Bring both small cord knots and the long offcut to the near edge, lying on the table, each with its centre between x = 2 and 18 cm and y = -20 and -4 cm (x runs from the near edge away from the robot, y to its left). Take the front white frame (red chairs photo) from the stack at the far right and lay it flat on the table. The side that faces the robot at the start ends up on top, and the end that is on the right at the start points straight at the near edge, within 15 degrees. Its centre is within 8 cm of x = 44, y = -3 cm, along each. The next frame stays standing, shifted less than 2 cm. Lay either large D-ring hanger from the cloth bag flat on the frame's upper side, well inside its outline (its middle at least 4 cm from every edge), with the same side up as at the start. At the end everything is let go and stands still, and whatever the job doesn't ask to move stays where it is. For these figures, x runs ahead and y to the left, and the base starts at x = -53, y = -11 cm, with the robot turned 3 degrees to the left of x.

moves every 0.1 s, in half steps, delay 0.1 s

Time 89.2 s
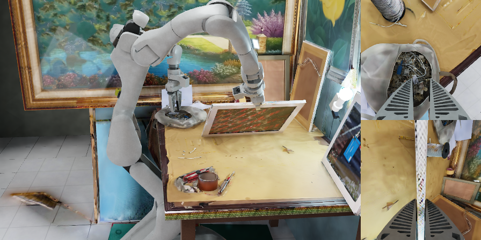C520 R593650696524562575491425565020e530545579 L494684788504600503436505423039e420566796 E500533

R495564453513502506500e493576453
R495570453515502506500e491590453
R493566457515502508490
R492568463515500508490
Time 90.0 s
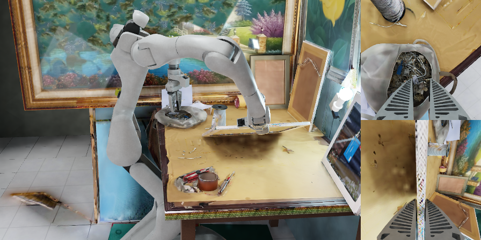C520 R595671682524543587493411545020e529573570 L494684788504600503436505423039e420566796 E500533

R487578472509500507490
R486580478503500506514
R486580482
R485574486498498504496
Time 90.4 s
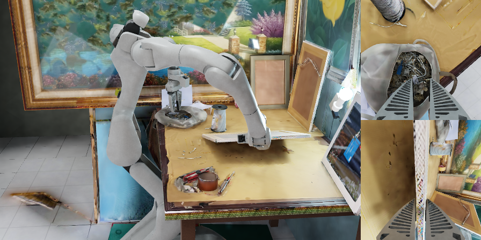C520 R596684677524539589495409541032e529584571 L494684788504600503436505423039e420566796 E500533

R486544496500498504488
R488536501500498502504e494534503
R488542499e492538503
R485548490497500506500
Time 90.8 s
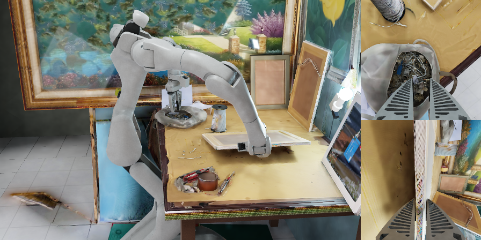C520 R596691676524538589493409541029e530591573 L494684788504600503436505423039e420566796 E500533

R485538492497498506500
R488526501
R490520503
R489518505
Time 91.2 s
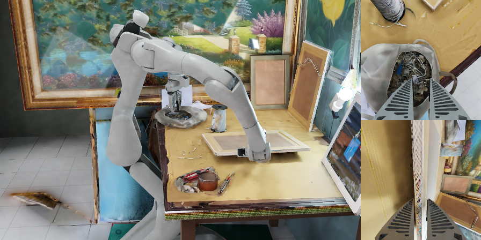C520 R595696674523540589494409542030e529595574 L494684788504600503436505423039e420566796 E500533

R489516505e492520499
R489516505e490522499
R489524495
R488524497
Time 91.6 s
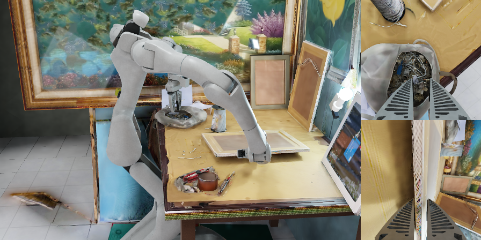C520 R595698675523539589494409541030e528598574 L494684788504600503436505423039e420566796 E500533

R490514501
R489508505
R489506505
R489506505
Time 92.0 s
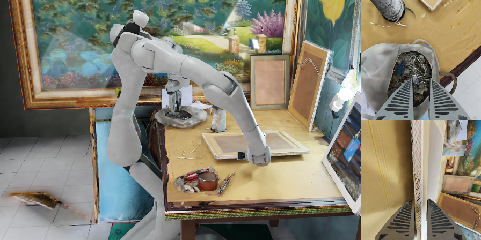C520 R595699674523540589494409542030e528599575 L494684788504600503436505423039e420566796 E500533

R489504505
R491504505
R492504503
R496504502
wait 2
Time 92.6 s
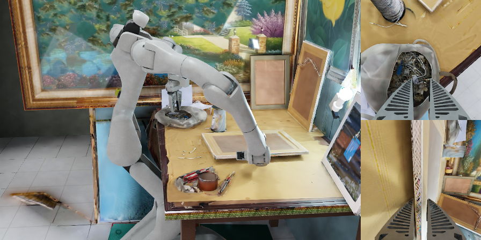C520 R594699675522540589495409542030e528599575 L494684788504600503436505423039e420566796 E500533

hold
R498494504490496501517
R497488508479490504517
R502482498478492502516
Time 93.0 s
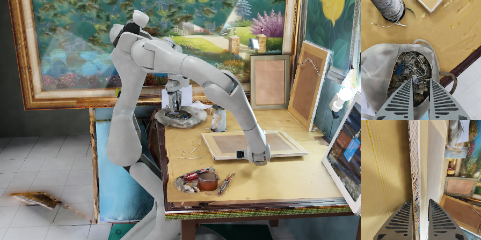C520 R593699676518546587495412548045e529595574 L494684788504600503436505423039e420566796 E500533

R504486486476498497509
R507490471482500496500
R512492461488500497500
R511496455
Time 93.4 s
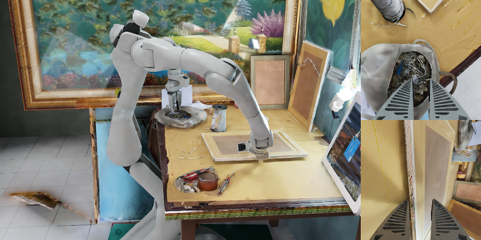C520 R593698671518557580494419559055e530587572 L494684788504600503436505423039e420566796 E500533

R510496451
R506492460
R505484476e486494482
R502466482e482484478
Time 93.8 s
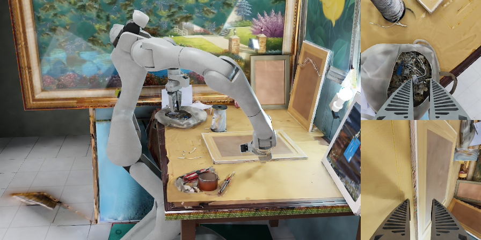C520 R594696665517557580493420559055e528585569 L494684788504600503436505423039e420566796 E500533

R503454476
R505446474
R505448474
R507452477
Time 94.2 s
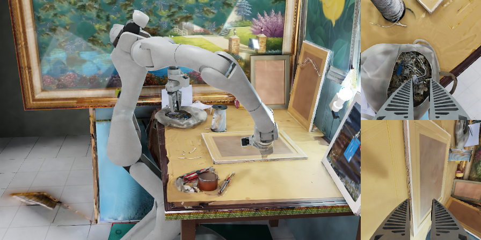C520 R595686662517557580493419559055e525580566 L494684788504600503436505423039e420566796 E500533

R504456478
R502476484
R501494490
R499504494
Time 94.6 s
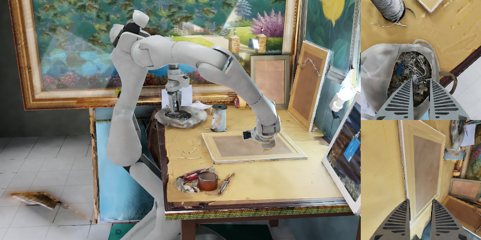C520 R595680660518557580493419559055e523577563 L494684788504600503436505423039e420566796 E500533

R499506494
R498502496
hold
hold
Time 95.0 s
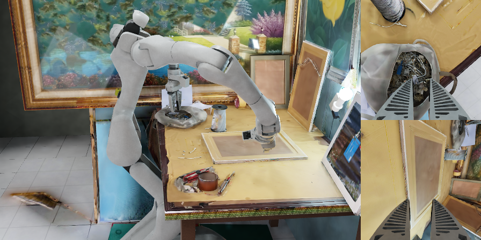C520 R595680659518558580493420559055e523576563 L494684788504600503436505423039e420566796 E500533

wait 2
L500502502
L500504504
L500508504
L499510506
L499510508502502500500
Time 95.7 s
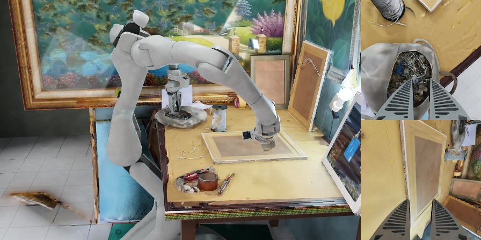C520 R595680659518558580493420559055e523576563 L494685788503600503436504423039e420567796 E500533

L499508508
L499508506e494512499
L499510506e492514497
L504506504
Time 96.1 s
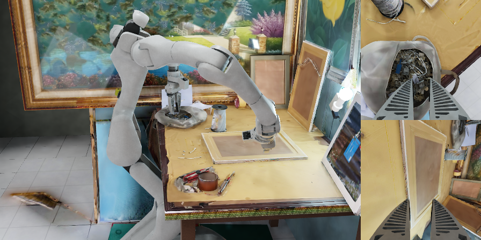C520 R595680659518558580493420559055e523576563 L493687789503600504435505424039e420568796 E500533

L501506506
L499508506
L501508508
L501508510
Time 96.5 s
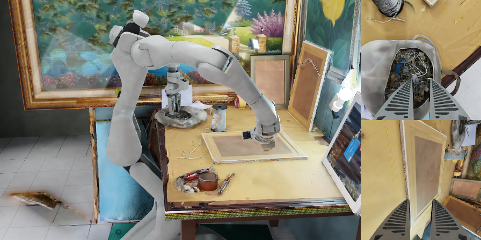C520 R595680659518558580493420559055e523576563 L493689790503600503435504424039e419569796 E500533

L501508508
L501508506
L501508508
L501510508
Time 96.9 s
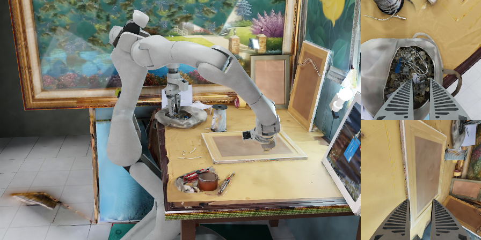C520 R595680659518558580493420559055e523576563 L492690791503600503435504424039e419569796 E500533

L501508508
L501506508e492512497
L501508506e492514497
L504508502
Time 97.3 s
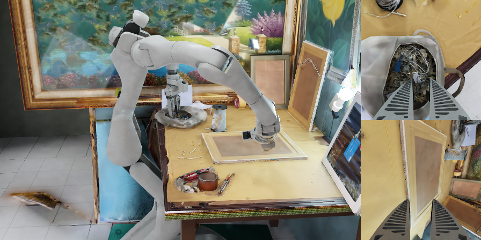C520 R595680659518558580493420559055e523576563 L492692792503600504435505424039e419571796 E500533

L504508504
L503508506
L504510504
L504510504
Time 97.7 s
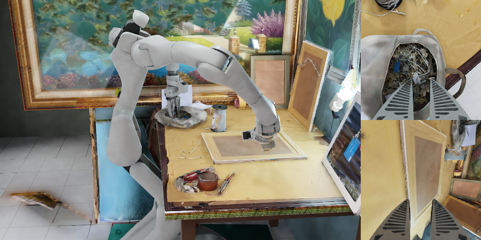C520 R595680659518558580493420559055e523576563 L492694792503600503436504424039e419572796 E500533

L504508502
L504508500
L504510500
L504508500
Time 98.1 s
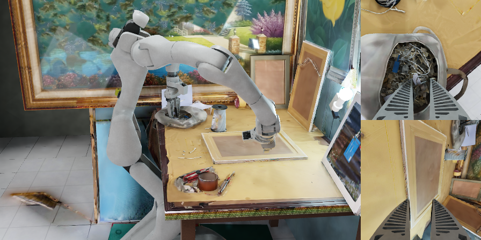C520 R595680659518558580493420559055e523576563 L492696793503600504436505424039e419572796 E500533

L504506500
L504504500
L504504498
L502506498
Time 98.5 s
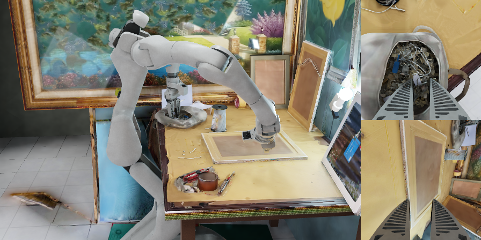C520 R595680659518558580493420559055e523576563 L492697793503600504436505424039e419573796 E500533

L502506498
L502504498
L504504498
L504506498
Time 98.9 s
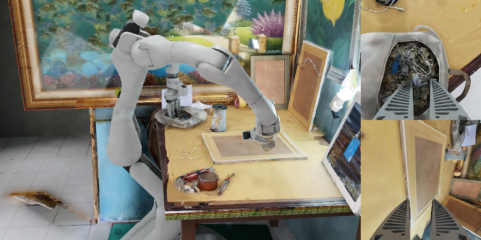C520 R595680659518558580493420559055e523576563 L492698793503600504436505424039e419573796 E500533

L500500500
L500500500
hold
hold
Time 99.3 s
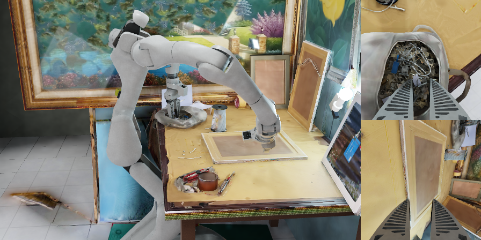C520 R595680659518558580493420559055e523576563 L492698793504600504436505423039e419573796 E500533

L498502500500500500482
L498504500500500500482
L498504498500500502493
L498504498
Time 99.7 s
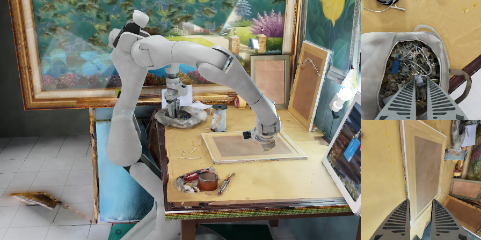C520 R595680659517558580493420559055e523576563 L492698793504600504436506424025e419573796 E500533

L498494498
L496484498
L496464498500500500507
L494452499
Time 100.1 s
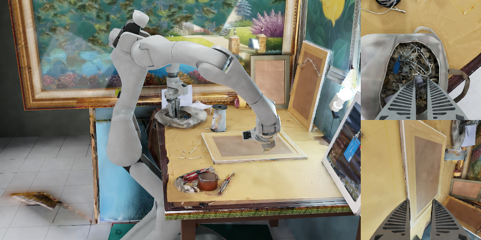C520 R595680659517558580493420559055e523576563 L492694793504600504435506424025e419572796 E500533

L494454499
L492458499
L494478501
L494496501
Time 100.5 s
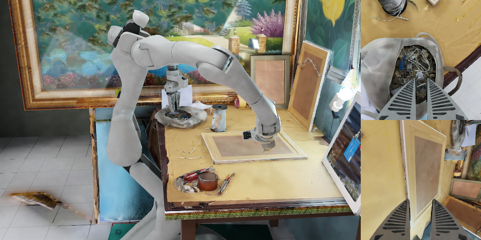C520 R595680659517558580493420559055e523576563 L492686793504600504435506424025e416568795 E500533

hold
hold
hold
hold
hold
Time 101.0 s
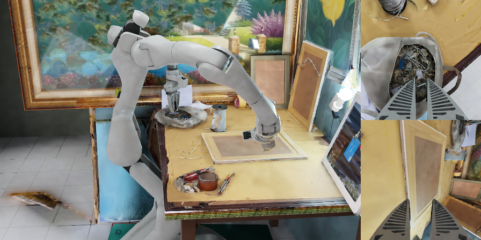C520 R595680659517558580493420559055e523576563 L492686793503600504436505424025e416568794 E500533

hold
L507492493492500497500
L514482484485500494500
L532482467481502490500
L546484455481504488500
L552492448485506488500
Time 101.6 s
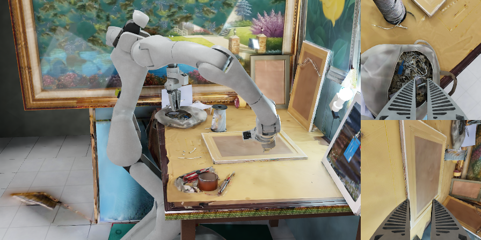C520 R595680659517558580493420559055e523576563 L496682787509599493435500424025e414569794 E500533

L553498446491508491500e529502511
L556500448495508491500e538498517
L548504449495508495500
L548502447495508495500
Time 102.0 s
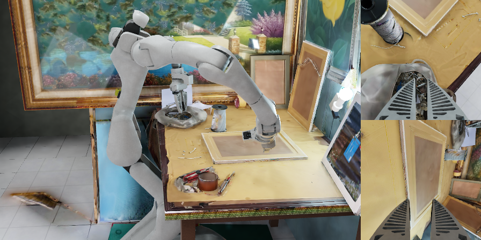C520 R595680659517558580493420559055e523576563 L505683776513598486432498427025e419571796 E500533

L556500450495508493500
L556500448495508491500
L558500450497508492500
L556500450497508494500
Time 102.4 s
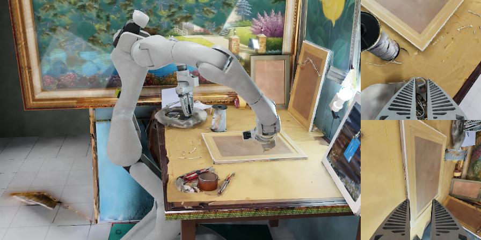C520 R595680659517558580493420559055e523576563 L515684765515597482428498431025e428574798 E500533

L558500452497508494500
L560500455499506494500
L560500455498506496500
L561498457498508496500
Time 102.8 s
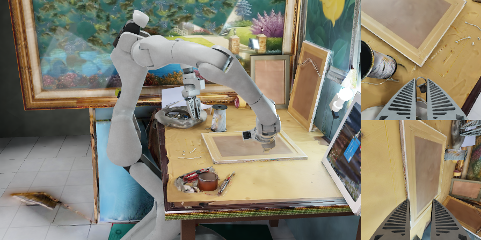C520 R595680659517558580493420559055e523576563 L524685755516596478425498434025e439574800 E500533

L563498457501508494500
L555498464501508494500
L543496475500506496500
L535500476498504498500
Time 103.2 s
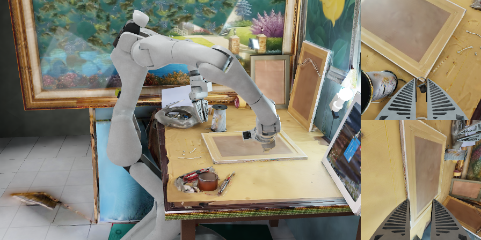C520 R595680659517558580493420559055e523576563 L529689747514596476422496437025e451572800 E500533

L561478481501504490500
L564470487501504488500
L561468491501502488500
L543480493501502492500
